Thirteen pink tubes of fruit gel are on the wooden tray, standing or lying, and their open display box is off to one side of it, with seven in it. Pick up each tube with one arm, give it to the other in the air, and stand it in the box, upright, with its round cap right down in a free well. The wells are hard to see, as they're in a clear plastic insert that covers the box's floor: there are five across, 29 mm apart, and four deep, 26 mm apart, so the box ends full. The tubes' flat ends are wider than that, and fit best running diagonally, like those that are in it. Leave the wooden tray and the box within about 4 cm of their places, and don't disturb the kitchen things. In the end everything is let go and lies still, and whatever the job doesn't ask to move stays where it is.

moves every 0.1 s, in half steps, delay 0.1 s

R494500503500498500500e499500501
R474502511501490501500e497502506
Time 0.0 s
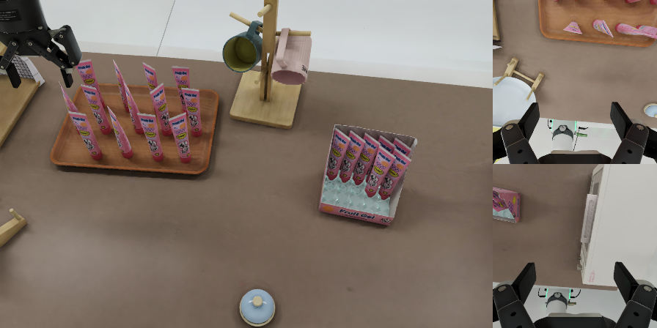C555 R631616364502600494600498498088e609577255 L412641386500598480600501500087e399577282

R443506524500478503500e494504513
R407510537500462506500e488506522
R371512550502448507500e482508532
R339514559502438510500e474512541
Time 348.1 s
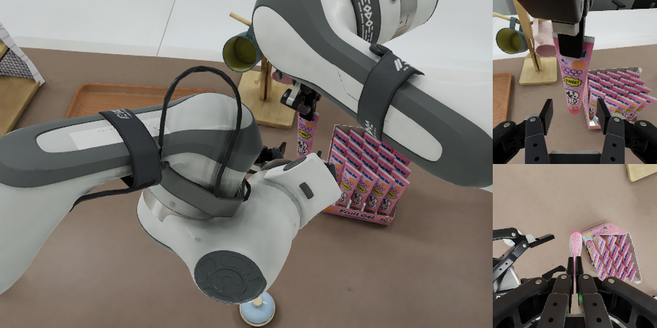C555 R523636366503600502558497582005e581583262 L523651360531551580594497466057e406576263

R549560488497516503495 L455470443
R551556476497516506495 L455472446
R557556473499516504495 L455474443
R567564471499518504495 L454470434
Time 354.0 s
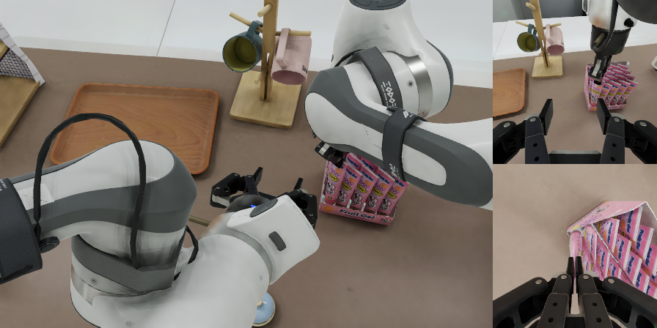C555 R542673368501600499574500567005e587581261 L512638339530549582594498466057e388578242

R496508504
R496506504
R497504506
R497504506
R497504506
R497506506
R496508504
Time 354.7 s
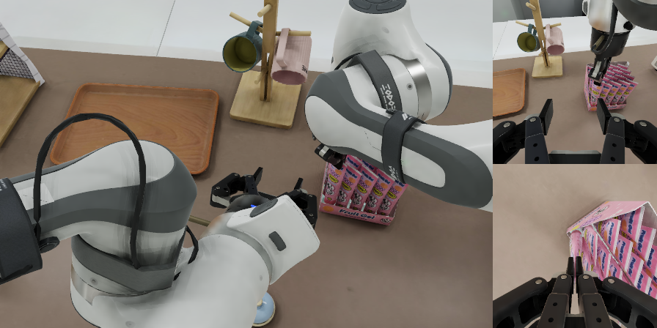C555 R542673368501600499574500567005e587581261 L512638339530549582594498466057e388578242

R497510503
R497510503
R499510504
R499510504
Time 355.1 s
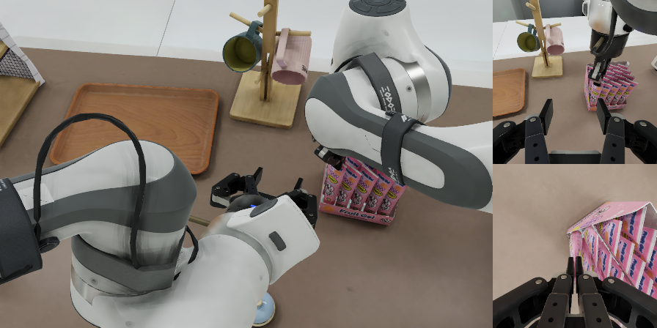C555 R542674368501600499574500567005e587581261 L512638339530549582594498466057e388578242

R499510504
R499512504
R497512506
R497512506
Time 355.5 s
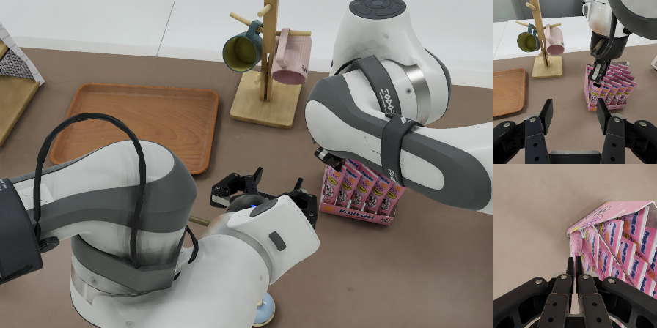C555 R542675368501600499574500567005e587581261 L512638339530549582594498466057e388578242

R497514506
R497516506
R497518506
R499518507
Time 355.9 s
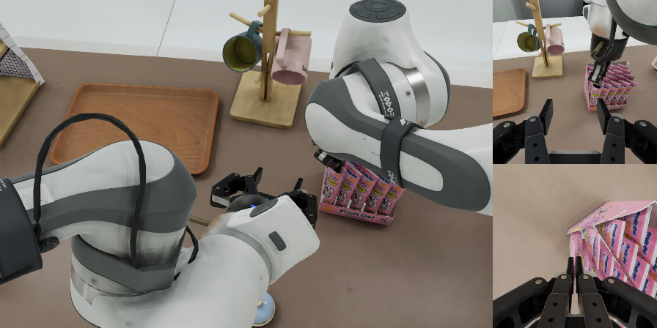C555 R542676368501600499574500567005e587581261 L512638339530549582594498466057e388578242

R499520507
R499520507
R499516507
R499512507
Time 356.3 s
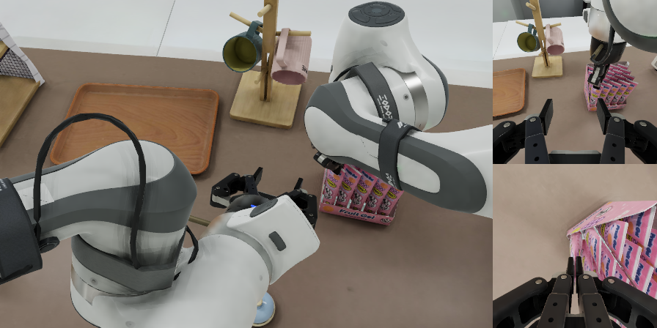C555 R542678368501600500575500567005e587581262 L512638339530549582594498466057e388578242

R499508507
R499508507
R499506507
R500504506
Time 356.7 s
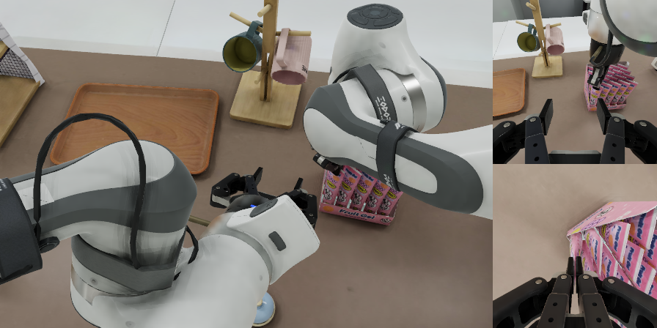C555 R541679368501600499574500567005e586581262 L512638339530549582594498466057e388578242

R500502506
R500502506
R500502506
R502502504
R502502504
hold
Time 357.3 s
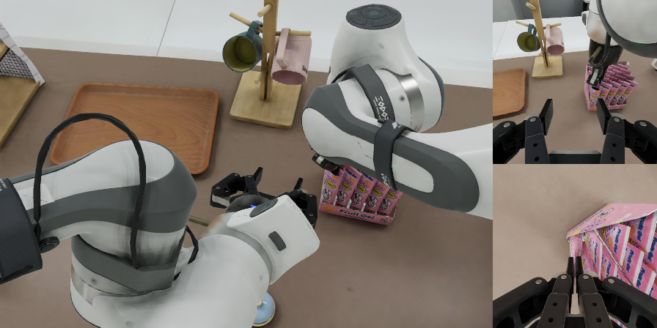C555 R541679369501600499574500567005e586581262 L512638339530549582594498466057e388578242

hold
hold
hold
hold
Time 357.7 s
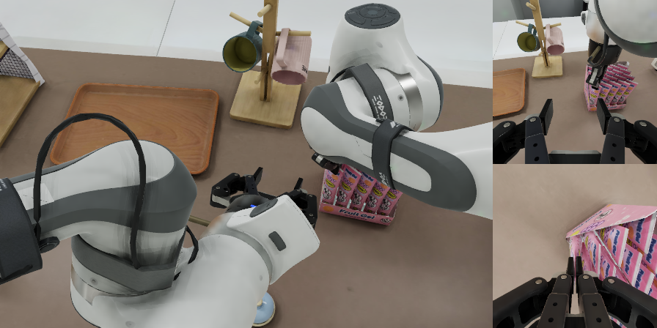C555 R541679369501600500574500567005e585581262 L512638339530549582594498466057e388578242

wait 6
R503500497499500499514
R501500499500500497506
R501500499500500497506
R499496501
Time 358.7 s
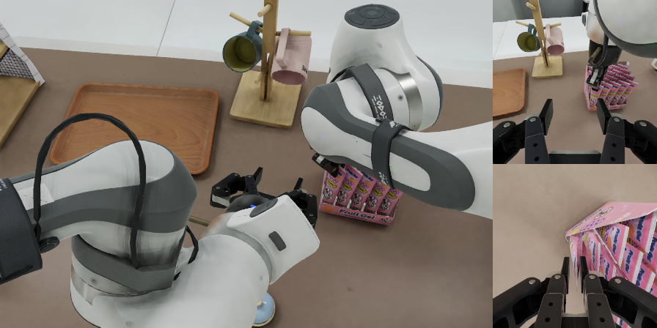C555 R542680369502600499575500567015e585582263 L512638339530549582594498466057e388578242

R496490502
R496484502
R496486502
R499488499
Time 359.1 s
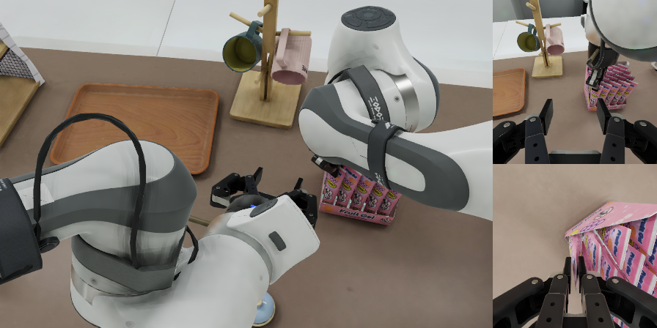C555 R542680369502600499574499567011e584582263 L512638339530549582594498466057e388578242

R500492497
R501494496
R503496494
R503496494
R503498494
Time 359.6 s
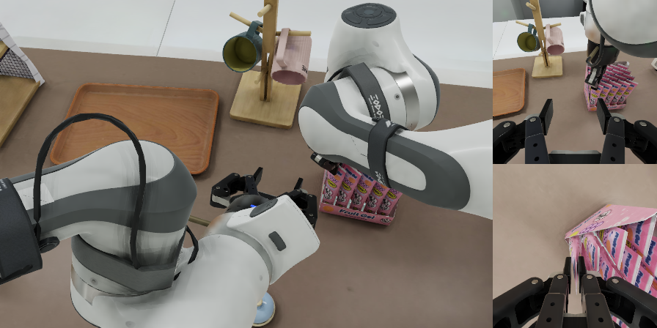C555 R541679370502600499574499567011e584582263 L512638339530549582594498466057e388578242

R503494494
R503490494
R503478494
R501466496
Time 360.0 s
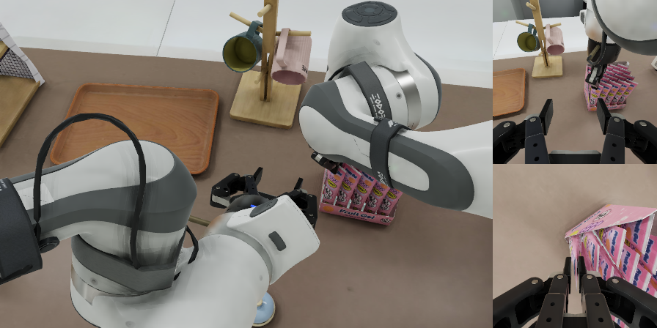C555 R541678369502600500574499567011e585581263 L512638339530549582594498466057e388578242

R500440500
R496420504
R491392516500504500519
R484376526500504500519
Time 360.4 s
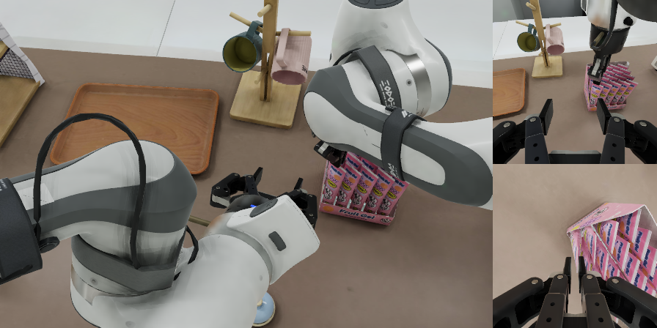C555 R541670369502600499573499568011e587581261 L512638339530549582594498466057e388578242

R483390531501504499518
R483412533501504499506
R489454530
R493488526
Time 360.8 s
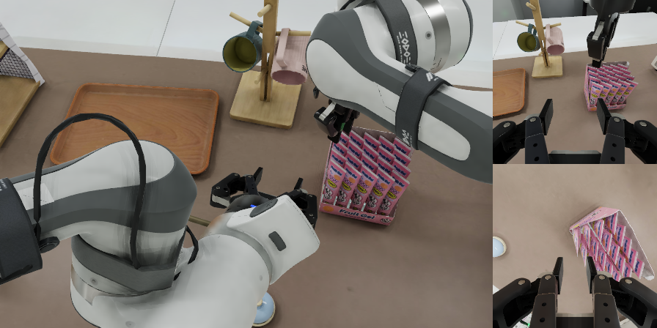C555 R539652370501600500573500568030e588580261 L512638339530549582594498466057e388578242

R494510524498506496500
R494518522497504497500
R492516520
R491512519
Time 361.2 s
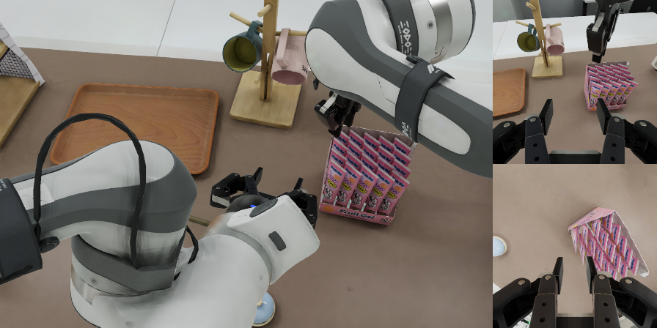C555 R539650371502600500573499568030e587581262 L512638339530549582594498466057e388578242

R491510516
R491508510
R493504505
R497500500
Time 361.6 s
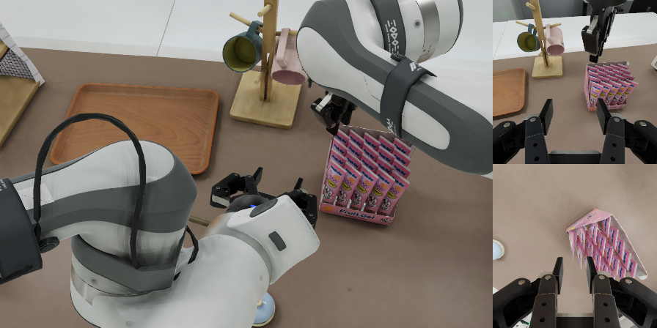C555 R539652374503600499574498567030e584582264 L512638339530549582594498466057e388578242

R498496496
R501496496
R501498496
R501498496
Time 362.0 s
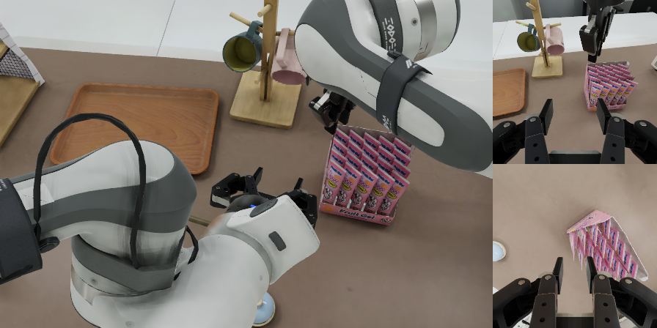C555 R538652374502600499575499566030e583583264 L512638339530549582594498466057e388578242

R501498496
R501498496
R501500496
R501500496
R501500496
R501500496
R501500496
R501500496
R501502496
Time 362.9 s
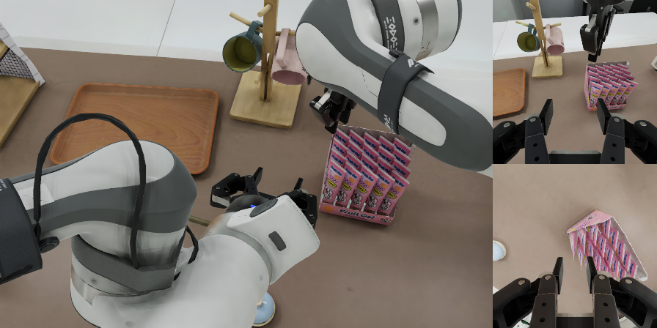C555 R538651374502600499574499567030e584583264 L512638339530549582594498466057e388578242

R501502496
R500504497
R500502497
hold
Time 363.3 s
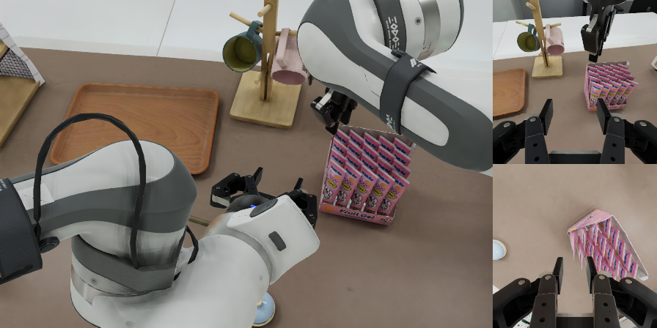C555 R539652374502600499574500567030e584582264 L512638339530549582594498466057e388578242

hold
hold
hold
hold
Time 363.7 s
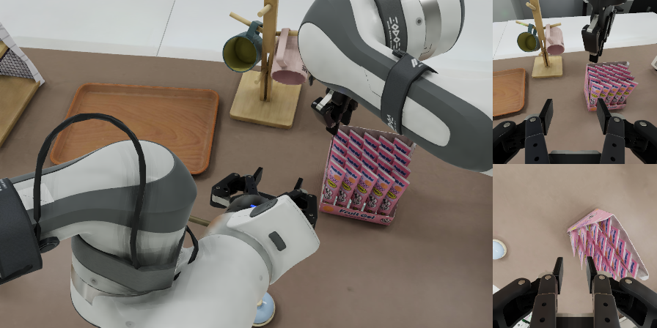C555 R539652373502600498574500567030e584582264 L512638339530549582594498466057e388578242

hold
hold
hold
hold
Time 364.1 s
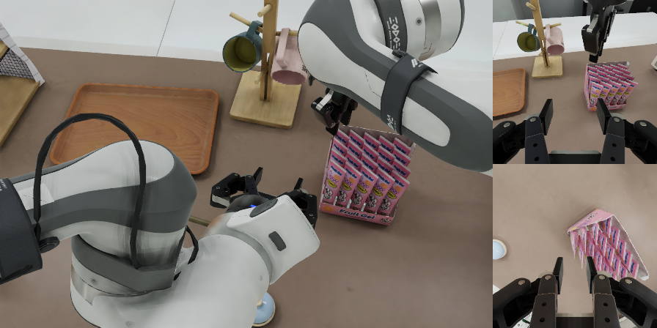C555 R539652373502600498574500567030e584582264 L512638339530549582594498466057e388578242

hold
hold
hold
hold
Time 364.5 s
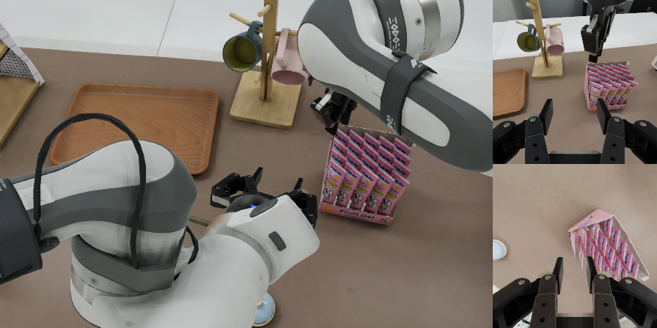C555 R538652373502600499574500567030e584582264 L512638339530549582594498466057e388578242

done
